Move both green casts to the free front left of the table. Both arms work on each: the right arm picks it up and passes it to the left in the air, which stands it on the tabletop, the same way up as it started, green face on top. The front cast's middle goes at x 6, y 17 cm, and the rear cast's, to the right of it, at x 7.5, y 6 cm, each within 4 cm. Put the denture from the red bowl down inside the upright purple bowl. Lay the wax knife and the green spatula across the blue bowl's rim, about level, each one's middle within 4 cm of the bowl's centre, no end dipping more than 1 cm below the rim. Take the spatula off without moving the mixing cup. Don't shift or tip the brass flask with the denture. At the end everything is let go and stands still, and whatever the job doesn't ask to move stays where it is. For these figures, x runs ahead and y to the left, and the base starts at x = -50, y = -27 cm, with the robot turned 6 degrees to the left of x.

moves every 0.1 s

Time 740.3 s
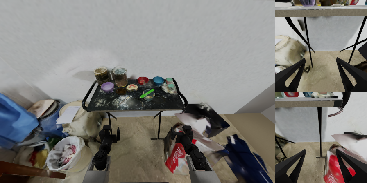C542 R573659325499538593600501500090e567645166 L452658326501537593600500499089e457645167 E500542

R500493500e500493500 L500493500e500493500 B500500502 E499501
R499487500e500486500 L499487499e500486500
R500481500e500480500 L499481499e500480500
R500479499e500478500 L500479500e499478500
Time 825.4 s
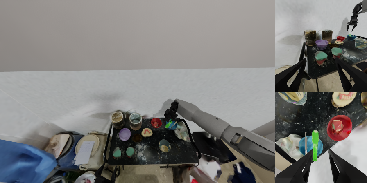C543 R570691358488599490428498570047e622609269 L448693277530506595595500470083e433623140 E500542

R461493499504493497500
R460496498504492497507
R460498499504492497507
R459499500504492497500
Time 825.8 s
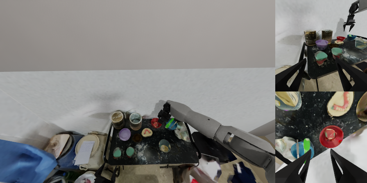C543 R557692357495600494422500562056e617611272 L448693277530506595595500470083e433623140 E500542

R464504502505493498505
R473509502504494498505e481509504
R481512500503495498500
R489509499501497499500
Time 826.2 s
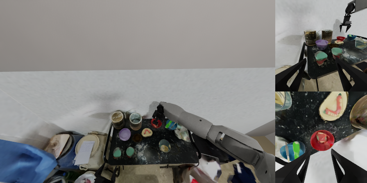C543 R545694359499600500416499555061e610614275 L448693277530506595595500470083e433623140 E500542

R495510498
R500511499500499499500
R501511500
R498508499
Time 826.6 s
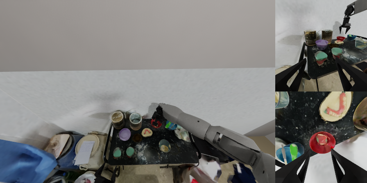C543 R545698359500600500416500554061e608615275 L448693277530506595595500470083e433623140 E500542

R497506499
R498506499
R499508500
R500509499
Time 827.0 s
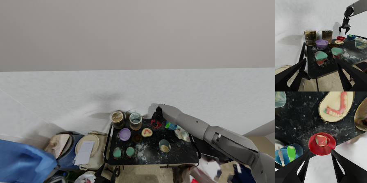C543 R545700359500600501416499554061e607616275 L448693277530506595595500470083e433623140 E500542

R499506498
R498503499
hold
hold
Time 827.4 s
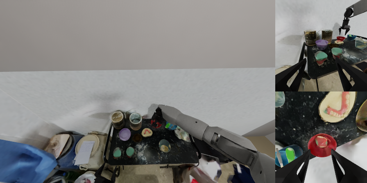C543 R544702359500600500416499554061e606616275 L448693277530506595595500470083e433623140 E500542

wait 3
R500510500501496500500
R499518500501493500500
R500517498500495500500
R499513499
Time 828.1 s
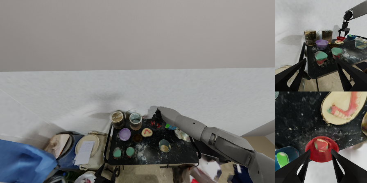C543 R544708358499600501412499548061e605617275 L448693277530506595595500470083e433623140 E500542

R500511501
R501510501500499499500
R499509499
R498507498
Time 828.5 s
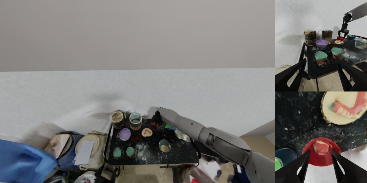C543 R544712359500600502412499547061e602618275 L448693277530506595595500470083e433623140 E500542

R499506499
R500506500
R501507499
R500506499
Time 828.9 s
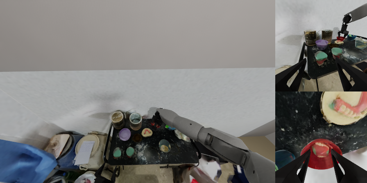C543 R544714359500600502412499547061e601619275 L448693277530506595595500470083e433623140 E500542

R499503498499500500460
R500501499499500500460
R500499500500500500460
R500499500500500500460
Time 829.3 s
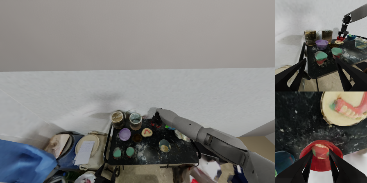C543 R544715359500600501412499547046e601619275 L448693277530506595595500470083e433623140 E500542

R500499500500500500460
R500499500500500500460
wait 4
R501484501
R503469501
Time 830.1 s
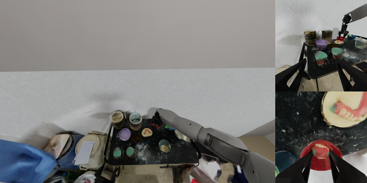C543 R544714358500600501411500546046e601619275 L448693277530506595595500470083e433623140 E500542

R500457497
R502451498
R494450488
R486452476
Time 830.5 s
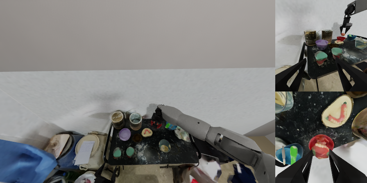C543 R541695354500600501411500546046e610615274 L448693277530506595595500470083e433623140 E500542

R479466471
R478480473
R479489472
R486495479
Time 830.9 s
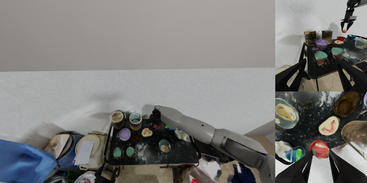C543 R532686344499600501411499546046e612615272 L448693277530506595595500470083e433623140 E500542

R485497480
R481498477
R475497472
R480498478500500501490
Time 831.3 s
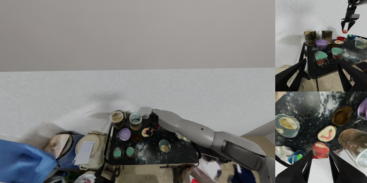C543 R525686335500600501412499547046e611617270 L448693277530506595595500470083e433623140 E500542

R478499481
R475498482
R469498479
R474497483
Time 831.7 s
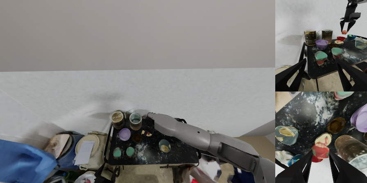C543 R516686328499600501412499547046e607620270 L448693277530506595595500470083e433623140 E500542

R472498487e486501508
R470498491e481500512
R465496494
R471493498
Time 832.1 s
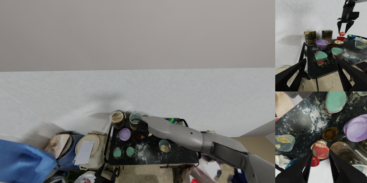C543 R504687323499600500412499547046e600621273 L448693277530506595595500470083e433623140 E500542

R471495501
R469497503
R464498506e468497517
R469496503e477494516
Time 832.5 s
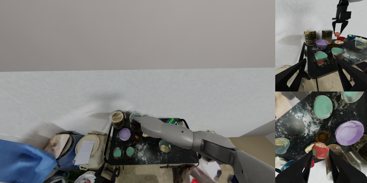C543 R493688323500600500412500547046e590622276 L448693277530506595595500470083e433623140 E500542

R470493507
R469494513500502500490
R466498514
R470496507
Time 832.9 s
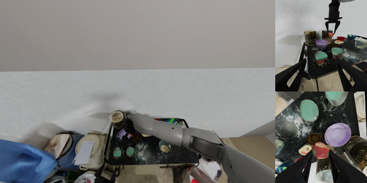C543 R482687327500600500412500548046e579621281 L448693277530506595595500470083e433623140 E500542

R469496506e475493511
R470500508e472491512
R473500513
R474496509
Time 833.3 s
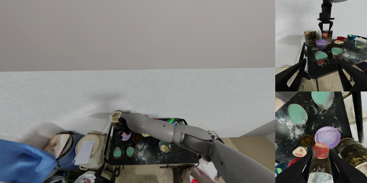C543 R472688330500600500412500548046e569620284 L448693277530506595595500470083e433623140 E500542

R482503504
R490509502
R496511502
R499510501
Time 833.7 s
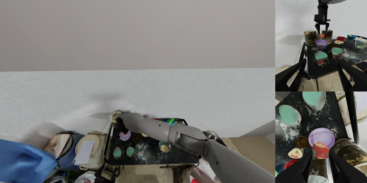C543 R468691332500600501413499549046e564620285 L448693277530506595595500470083e433623140 E500542

R499506500
R497504498
R498505499
R499507500e500498501
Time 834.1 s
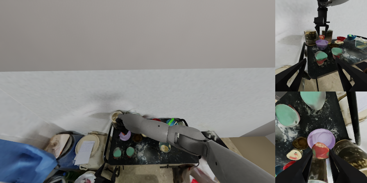C543 R467693332499600501413499549046e563620284 L448693277530506595595500470083e433623140 E500542

R500508500e500498501
R500505500
R499499502
R498497502
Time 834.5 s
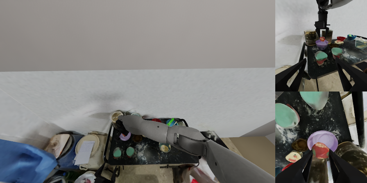C543 R467697331500600500412500548046e562621284 L448693277530506595595500470083e433623140 E500542

R499497501
R499497501
R499497501
R499498501
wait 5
R500509501
R500519502
R500524501
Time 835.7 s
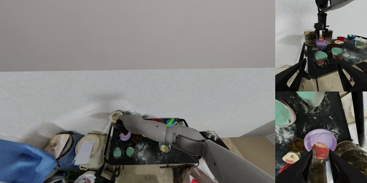C543 R467698333499600501413499549046e561621284 L448693277530506595595500470083e433623140 E500542

R500523497
R500517495
R500512496
R500511498
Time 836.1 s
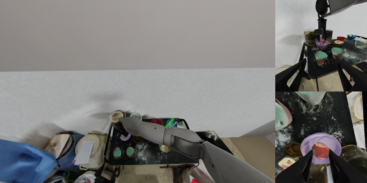C543 R467706332499600500413499549046e559622282 L448693277530506595595500470083e433623140 E500542

R500511499
R500510498
R500507496
R500507497
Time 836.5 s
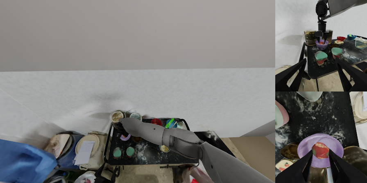C543 R467709333499600500413499549046e557623281 L448693277530506595595500470083e433623140 E500542

R500508498
R501509498
R501507497
R500504497500500500514
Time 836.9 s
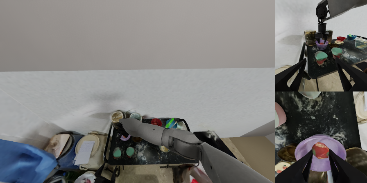C543 R467711333499600500413499549046e556623281 L448693277530506595595500470083e433623140 E500542

R500501498500500500511
R500500498500500500510
R500500498
R501501498
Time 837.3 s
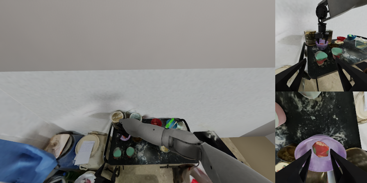C543 R467711333499600501413499549055e556623281 L448693277530506595595500470083e433623140 E500542

hold
hold
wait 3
R501484500
R502469501
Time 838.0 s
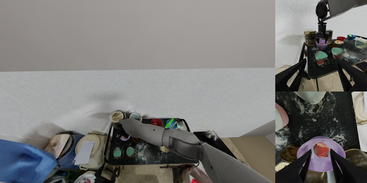C543 R466711331499600500412499548055e557624280 L448693277530506595595500470083e433623140 E500542

R504457502501500501505
R505451507501501501505
R510447502501501500521
R511444495501500500519
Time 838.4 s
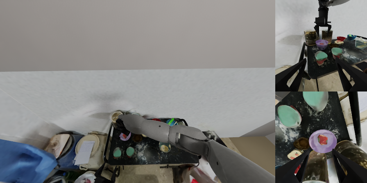C543 R468690329499600500412499548072e565620284 L448693277530506595595500470083e433623140 E500542

R512463491500500501523
R511484494500500500514
R511496495500501499507
R509498493
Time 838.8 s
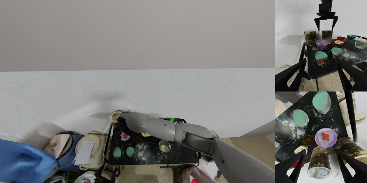C543 R471683327499600501412499548089e571618286 L448693277530506595595500470083e433623140 E500542

R507497494e511493504
R507497495e511491506
R507496497
R506492501
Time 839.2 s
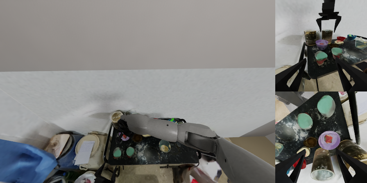C543 R474683323499600500412500548089e575617286 L448693277530506595595500470083e433623140 E500542

R504494501
R503497501
R502498502e503494504
R502498502e503494504
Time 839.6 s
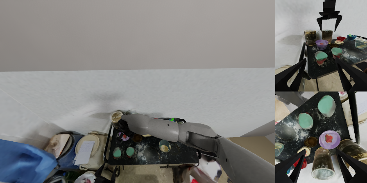C543 R474683323500600500412500548089e576616287 L448693277530506595595500470083e433623140 E500542

R501497503
R501497503
R501498501
R501498501
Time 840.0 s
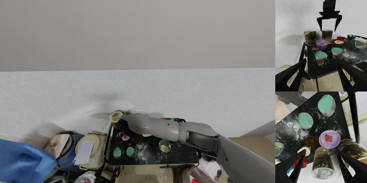C543 R474682323499600500412499548089e576616287 L448693277530506595595500470083e433623140 E500542

hold
hold
hold
hold
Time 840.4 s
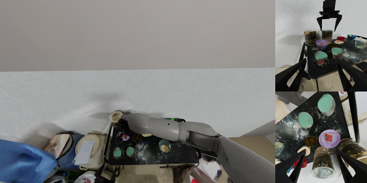C543 R475682324499600500412499548089e576615288 L448693277530506595595500470083e433623140 E500542

hold
hold
hold
hold
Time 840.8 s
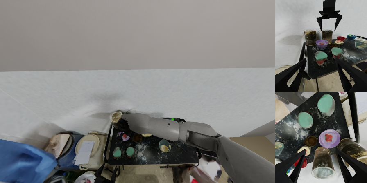C543 R474682324499600500412499548089e576615288 L448693277530506595595500470083e433623140 E500542

hold
hold
hold
hold
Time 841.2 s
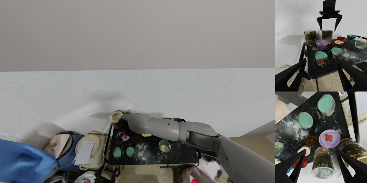C543 R474682324499600500412499548089e576615288 L448693277530506595595500470083e433623140 E500542

done
